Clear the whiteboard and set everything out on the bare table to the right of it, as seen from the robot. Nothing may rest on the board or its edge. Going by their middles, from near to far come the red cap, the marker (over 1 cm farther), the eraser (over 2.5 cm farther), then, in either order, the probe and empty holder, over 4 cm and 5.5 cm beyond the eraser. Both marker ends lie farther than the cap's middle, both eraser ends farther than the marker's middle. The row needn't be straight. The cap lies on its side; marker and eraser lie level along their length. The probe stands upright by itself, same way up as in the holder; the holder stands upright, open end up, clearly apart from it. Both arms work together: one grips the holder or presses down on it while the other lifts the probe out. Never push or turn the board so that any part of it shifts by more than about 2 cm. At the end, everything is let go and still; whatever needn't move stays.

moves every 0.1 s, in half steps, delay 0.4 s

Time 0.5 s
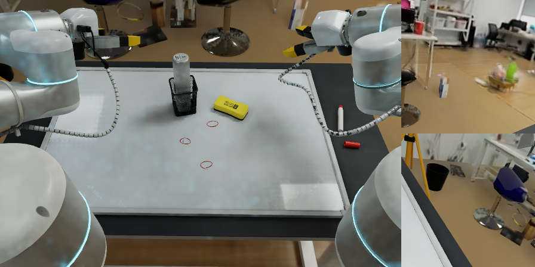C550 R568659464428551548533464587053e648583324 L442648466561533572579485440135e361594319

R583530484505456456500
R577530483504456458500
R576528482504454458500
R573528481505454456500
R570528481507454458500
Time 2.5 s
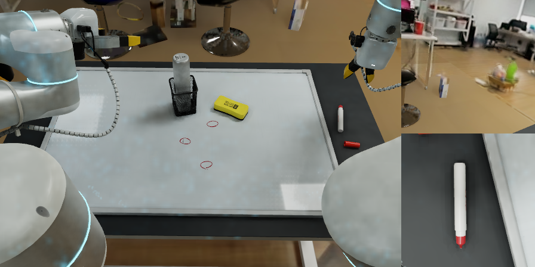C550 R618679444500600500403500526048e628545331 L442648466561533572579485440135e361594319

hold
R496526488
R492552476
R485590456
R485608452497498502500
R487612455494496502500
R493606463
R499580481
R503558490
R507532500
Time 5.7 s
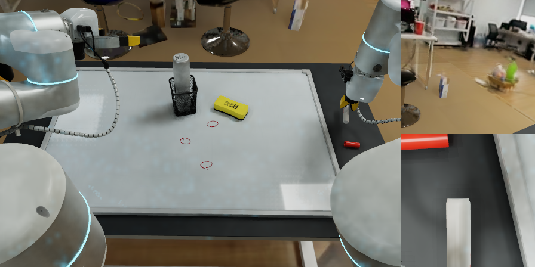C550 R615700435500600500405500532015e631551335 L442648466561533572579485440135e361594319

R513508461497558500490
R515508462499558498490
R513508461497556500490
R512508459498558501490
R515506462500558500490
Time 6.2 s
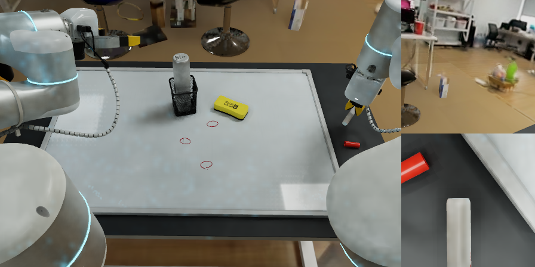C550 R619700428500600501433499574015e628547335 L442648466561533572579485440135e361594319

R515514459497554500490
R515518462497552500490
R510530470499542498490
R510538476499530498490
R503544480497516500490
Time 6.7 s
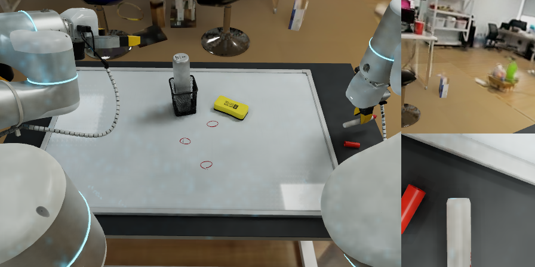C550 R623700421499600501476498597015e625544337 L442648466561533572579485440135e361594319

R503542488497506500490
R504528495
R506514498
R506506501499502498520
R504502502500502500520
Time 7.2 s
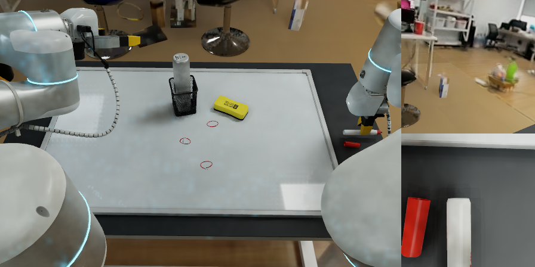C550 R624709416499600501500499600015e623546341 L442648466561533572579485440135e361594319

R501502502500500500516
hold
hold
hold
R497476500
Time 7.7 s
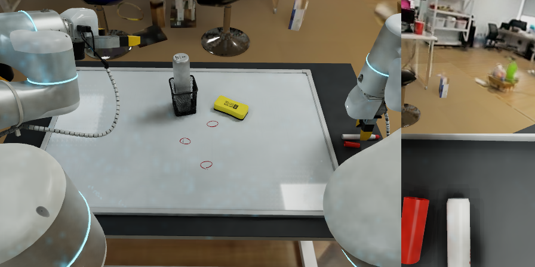C550 R624710417500600500501500600033e623547342 L442648466561533572579485440135e361594319

R493452500
R468434511502504499500
R443434517503508500500
R403450523501510502540
R383466526500514503540
R365478529500514503538
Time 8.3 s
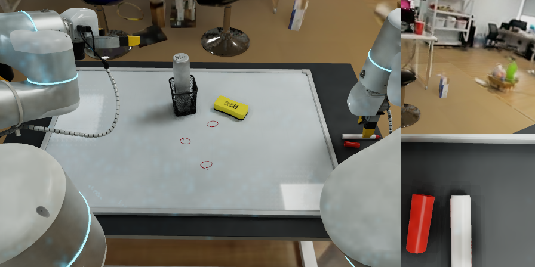C550 R622701417501600500504500600033e618542342 L442648466561533572579485440135e361594319

R357486528498514501519
R355488529498512501508
R354488530500512503500
R355488529501514502500
R358488529500514500500
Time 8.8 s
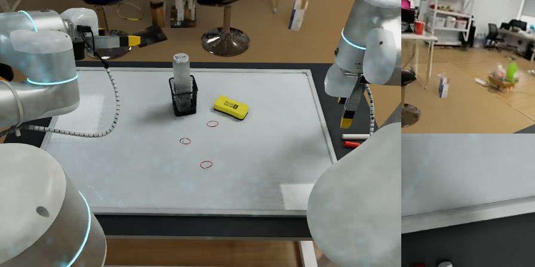C550 R600693422501600500519499598084e605534346 L442648466561533572579485440135e361594319

R355488529498512501500e459512532
R355486532500512503500e474518529
R360478545502514503500
R365478542503514500500
R376484533501512502500e470522530
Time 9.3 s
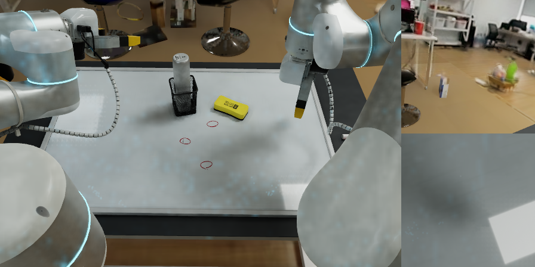C550 R569691427502600499535501594085e588533356 L442648466561533572579485440135e361594319

R388488527501508502500e490528527
R421488528502506503500
R445490520502504503500
R476496508e510514507
R490500503e515512504
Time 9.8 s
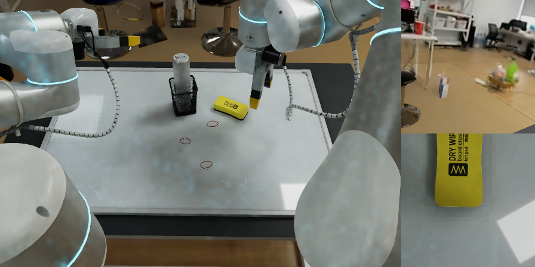C550 R540687434502600499549500587085e581536362 L442648466561533572579485440135e361594319

R494500505
hold
hold
hold
R483516510
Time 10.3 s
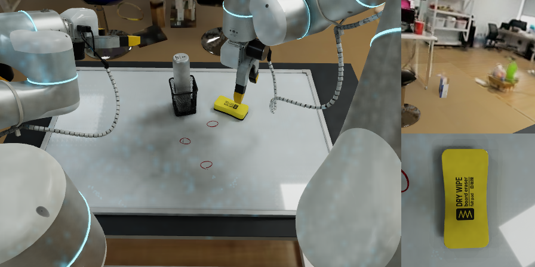C550 R534686437500600500550500587085e581540365 L442648466561533572579485440135e361594319

R466532522500498500500
R454554529e490562544
R449566532500496500500e494578549
R457572529
R472572523
R487558509
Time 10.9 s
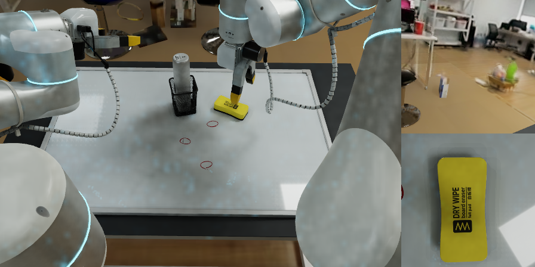C550 R529691440501600500550500587085e578545369 L442648466561533572579485440135e361594319

R497544502e507540517
R501526502e519530509
R505514504
R507506502502500499460
R503502500502498499460
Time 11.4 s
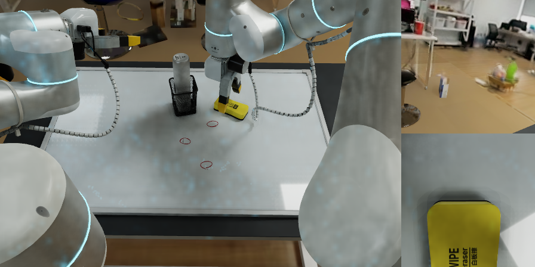C550 R522706444500600500548500588085e576558377 L442648466561533572579485440135e361594319

R499502498500500500460
R499502498500500500460
R499500498500500500460
R499500498500500500460
R499500498500500500460
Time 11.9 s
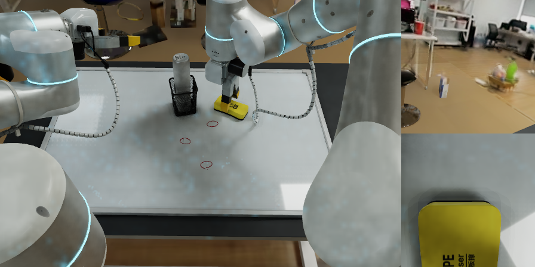C550 R523707445501600500548500588049e578560377 L442648466561533572579485440135e361594319

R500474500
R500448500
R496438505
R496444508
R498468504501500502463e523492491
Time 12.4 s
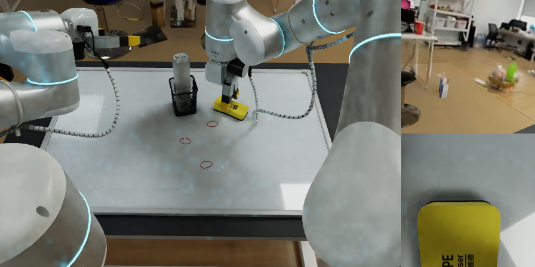C550 R523707444501600500548500588048e578559377 L442648466561533572579485440135e361594319

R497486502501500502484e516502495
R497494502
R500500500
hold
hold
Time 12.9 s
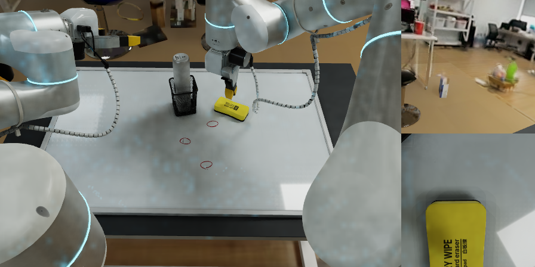C550 R522697444500600500548500588000e582555374 L442648466561533572579485440135e361594319

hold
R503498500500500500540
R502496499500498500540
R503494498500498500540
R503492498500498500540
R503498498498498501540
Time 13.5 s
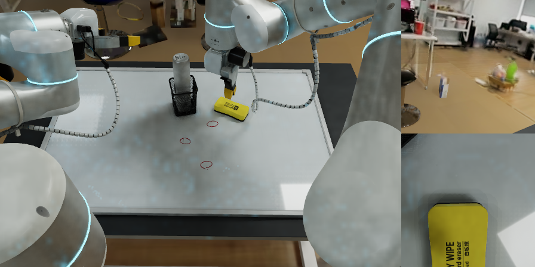C550 R523697444500600500548500588010e582556374 L442648466561533572579485440135e361594319

R503506498498498501527
R503526498500498500511
R503542498
R502550496
R502550496
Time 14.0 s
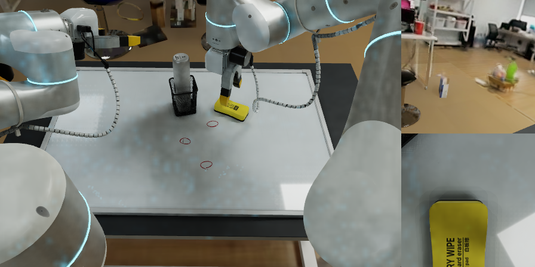C550 R523696444500600500547500588083e583556374 L442648466561533572579485440135e361594319

R502534499
R503520498
R501508502500500500460
R500502503500500500460
R500500503500500500460
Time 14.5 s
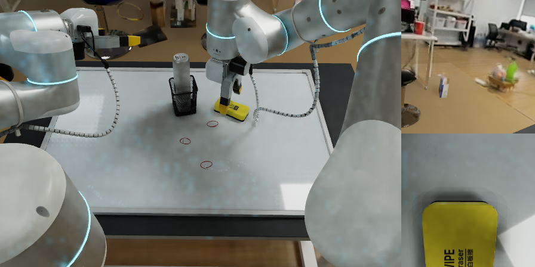C550 R524706443500600500546500589085e581560376 L442648466561533572579485440135e361594319

R500500503500500500460
R498500501500500500460
R498500501500500500460
R498500501500500500460
R500474500
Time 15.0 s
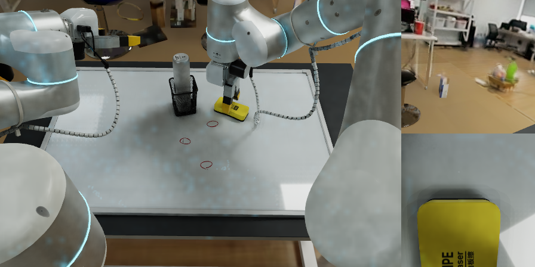C550 R524707443500600500546500589048e580560377 L442648466561533572579485440135e361594319

R500448500
R499438506
R498444507
R497468502
R497486500
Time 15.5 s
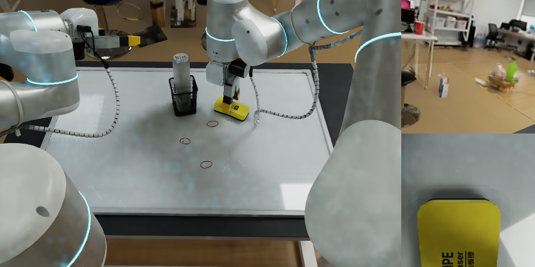C550 R524704443501600499546500589048e581559376 L442648466561533572579485440135e361594319

hold
hold
hold
R529500496500496500490
R559500492500492500490
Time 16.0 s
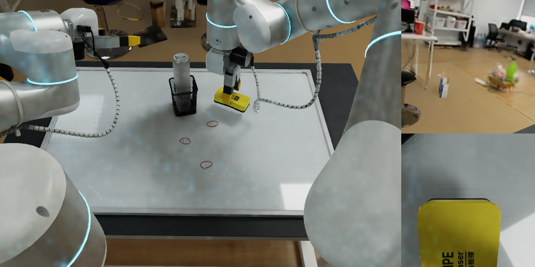C550 R523697444500600500546500589048e584555373 L442648466561533572579485440135e361594319

R598502488499490498490
R620502484499488498490
R637504482499488498490
R645504478499488498490
R647504477499488498490
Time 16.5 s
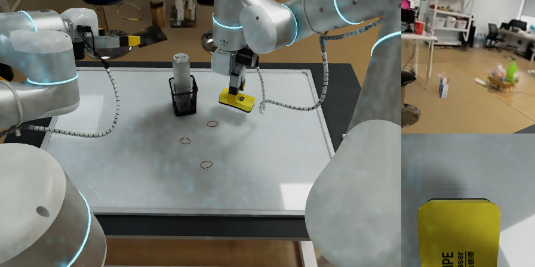C550 R532696443500600500540500592048e589554370 L442648466561533572579485440135e361594319

R644502477500488500490
R644502477500488500490
R646504476499488498490e562490445
R645504478499488498490e557492446
R642504478499488498490
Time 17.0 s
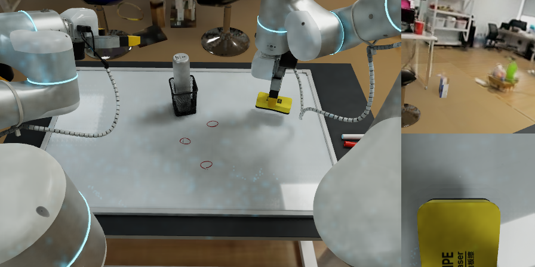C550 R566697439500600500524500597048e607551359 L442648466561533572579485440135e361594319

R642502478500490500490
R645500478500490500490
R639510480500490500490
R629518483502490499490
R598534485499494498490
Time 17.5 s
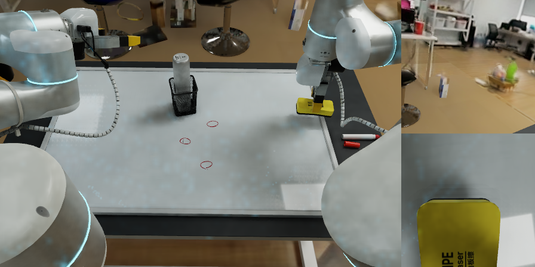C550 R598697434500600500509500600048e621551347 L442648466561533572579485440135e361594319

R573542489499498498490e522530494
R538544495
R518544494
R503530498
R502518499
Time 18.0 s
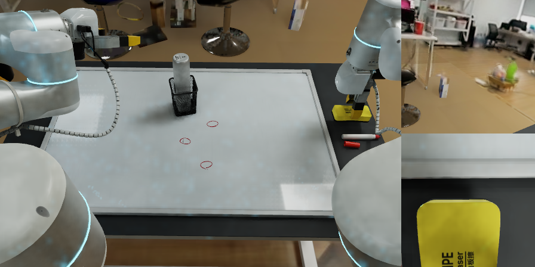C550 R621702432500600500501500600048e631555339 L442648466561533572579485440135e361594319

R504506502500500500520
R503504500500500500520
R501502502500500500517
hold
hold
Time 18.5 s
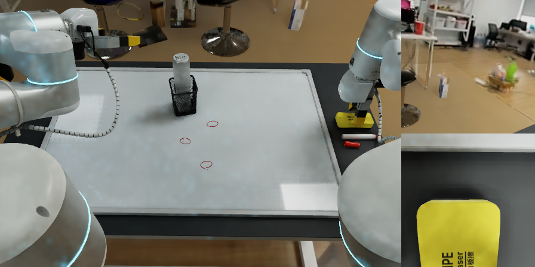C550 R623708431500600499501501600057e632560340 L442648466561533572579485440135e361594319

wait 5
R496472501
R490446500
R469420508503496500500
R445412510503494500500
R409416514501492502526
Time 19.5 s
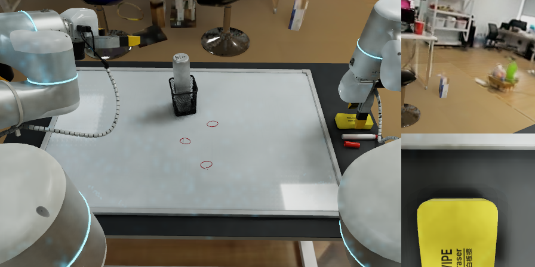C550 R623708431500600499501501600066e631558340 L442648466561533572579485440135e361594319

R385424519501492502526
R369432521501488502514 L500518480501512504488
R365434519501486502500 L502538462500526510488
R364436520501488502500 L486566441499534516493
R364434520501488502500 L478580432500540520500
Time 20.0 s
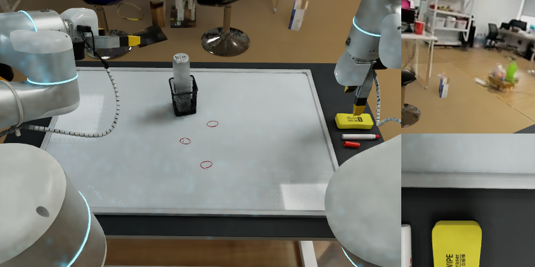C550 R607687433501600499498501600091e624545338 L443649465562533571577486438132e361592318

R364434520501488502500 L477590420496544522500
R364434520502488503500e441464518 L476594419498548524500
R366434521502486503500e440466519 L487592431498544521500
R369436517502486499500 L498592442497538520500
R367436518500488500500 L525584462498528514500
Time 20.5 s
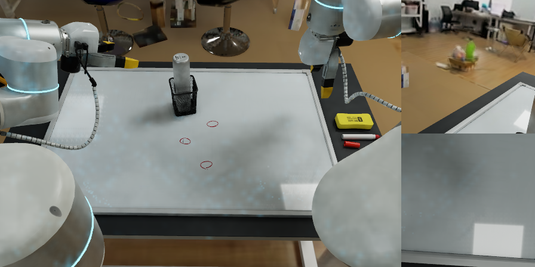C550 R581674437501600499490501600091e613536342 L445662451578541547554494416124e361585315

R364434520501488502500 L542576479500520510500
R366436523504488502500e466502528 L552564494498512504500
R366438523504490502500e469510532 L555552504
R358448526502492503500 L540534508
R358456529504492502500 L531522502
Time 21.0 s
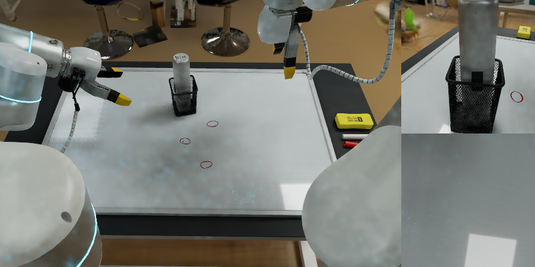C550 R551659440501600499482502598091e600530347 L448681438582552523526501404124e363580320

R354472524503494500500e449532559 L514512502
R354482520e451546565 L506508501
R360486522501496504500
R379488521
R419492514e473540542
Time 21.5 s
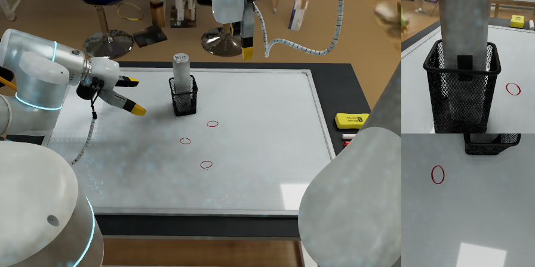C550 R522649445502600500477501597091e589533355 L456689439583553520524500403124e365585327

R443492510e498546534
R463492507
R480494503
R496498501
hold
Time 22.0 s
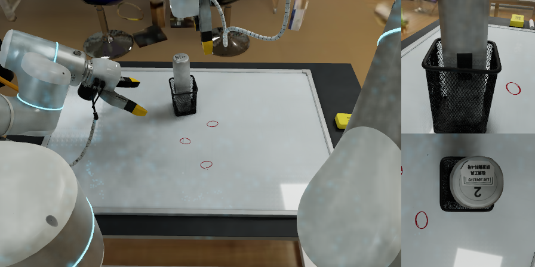C550 R499648448501600500476501597091e581540366 L456689439582553520524499403124e365585328

hold
R474510499497500500491 L523504511501500502487
R450522496494500499491 L547508520501500502487
R436544494493500498494e463558544 L582512524500504500493
R436558494493500498500e467574549 L598516525
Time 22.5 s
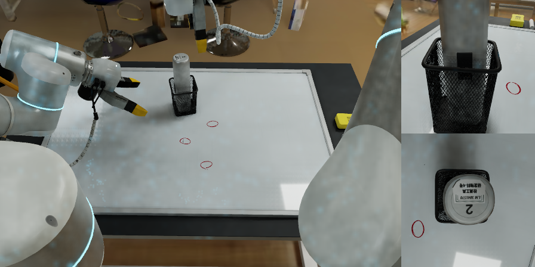C550 R497647449500600500476500597091e580545369 L456689439582553520524499403124e366586329

R445566496494498502500 L599518524
R463570497 L594520521
R487562499 L572518514
R500552497e502540516 L553514508
R504532499e509534513 L530508503
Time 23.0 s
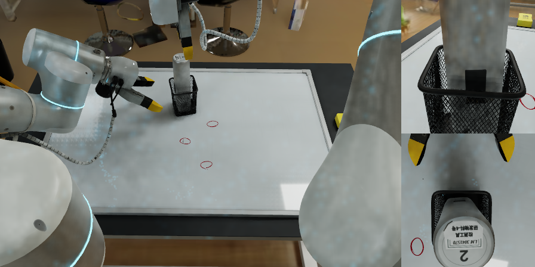C550 R484658448502600495476505597083e574555376 L474693446582553521525500403111e372591339

R499520498 L516506501
R502510499497500500460 L506502501500500500460
R503504500499500498460 L500502500500500500460
R501502502500500500460 L500500500500500500460
R500502500500500500460 L500500500500500500460
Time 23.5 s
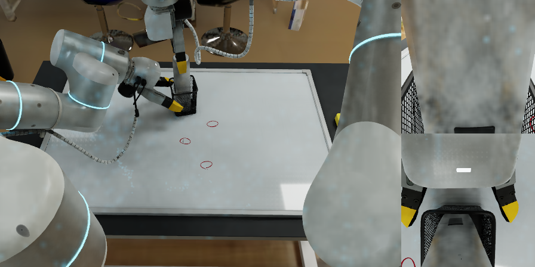C550 R483667448502600495476505597076e573561379 L483695448582553520523500403104e376594346

R500502500500500500460 L500500500500500500460
R500500500500500500460 L500500500500500500460
R500488500
R500476500
R498448501
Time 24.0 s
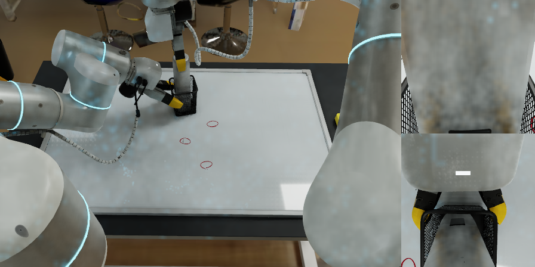C550 R484667448502600495476506597050e572561379 L483696448582553520523500403078e376595346

R498422504
R496398508
R494386509e515480489
R493386510e511484492
R490388510504502505490
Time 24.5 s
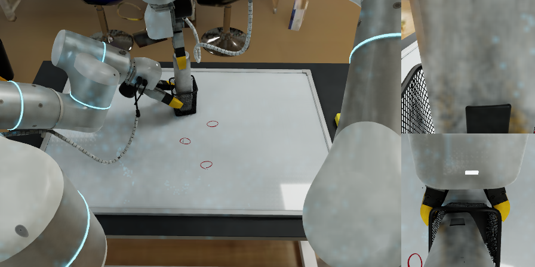C550 R484661447503600493475507597050e573560379 L483696448582553520523500403078e376595346

R491416509
R494440509
R498470504
R500484503e504504502
R500492503e504506502
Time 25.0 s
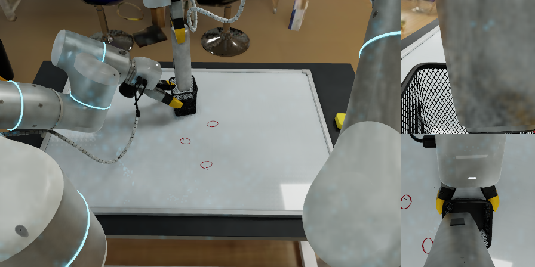C550 R484638447503600494476507597050e575556377 L483696448582553520523500403078e376595346

R497492502
R497494502
R498494501
R498496501
hold
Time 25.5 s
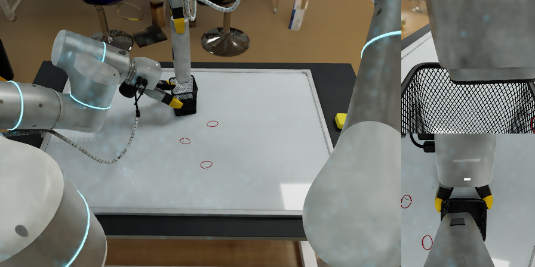C550 R484635447503600494476506597050e575555376 L483696448582553520523500403078e376595346

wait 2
R531500509
R562500517
R603502529
R626504534
R643512537 L509472499
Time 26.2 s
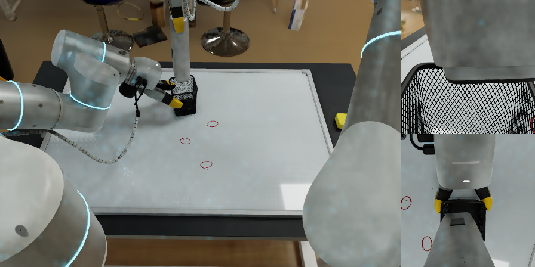C550 R484634448502600494475506597050e578555375 L483696448582553520523500403078e376595346

R649518538 L517442500
R650526537 L542412504502498499490
R649530535e556488464 L561398505503494498490
R649532535e550488466 L593408502503490498490
R652532535 L616422497500486497490
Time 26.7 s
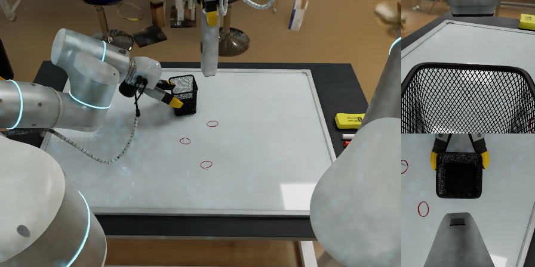C550 R511635456501600495475505597050e591553370 L484692448582554520524500403078e377592347

R650530537 L643442490500482497490
R650530537 L658454489502480499490
R650528537 L670464482500482497490
R650528537 L675466482500482497490
R649528538 L670472482500482497490
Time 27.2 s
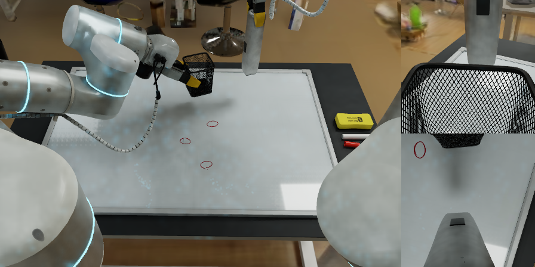C550 R544641465501600495474506596050e604553363 L500673452577554535541501409078e385586353

R649528538e519508491 L672474481500484500490
R649528538e514510495 L671488484500488500490
R655528536499504496490 L674496487502492499490
R652530535 L668516489502496499490
R646530537 L662526491502498499490
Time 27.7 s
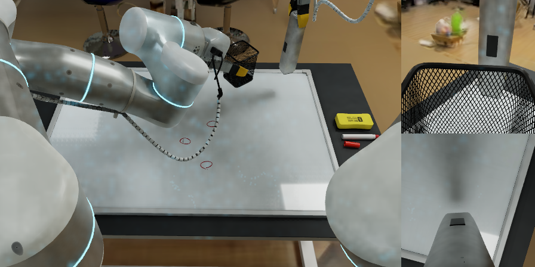C550 R576648474501600495474505596050e612557360 L533666453566553552562500422078e411587372

R631544533 L652536495501498502490
R618554530 L649538498502498503490
R586564519 L652536498502498503490
R562566514 L652536495504498502490
R532554506 L655530496
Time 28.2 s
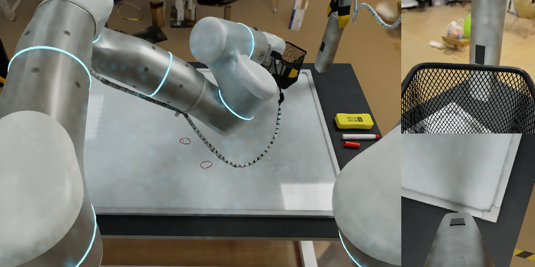C550 R609655483501600495474505596050e614564361 L568670453563553557568498427078e448588382

R516540501 L654530494502498499490
R507520502 L641540496
R504512499 L633550492502498499490
R504506499 L597564494
R503504500 L575560495
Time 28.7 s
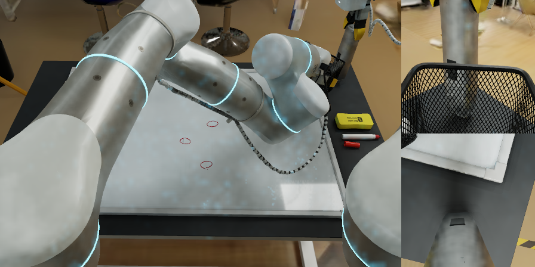C550 R622668486502600495476506597050e615573364 L599680455559554560572500430078e482595379

L542552497
L521538502
L511520502
L504512499
L504504499
